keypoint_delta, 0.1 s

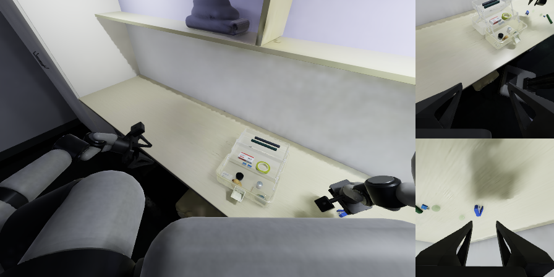R 509 598 250, 33 94 9, -22 -2 98, 46. L -231 483 401, 71 67 21, 32 -4 -95, 90. Base. Camera 683, 0 71 71, 100 0 0

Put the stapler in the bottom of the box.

R509504498499501492501501502 L500500500500500500500500500 B500500500
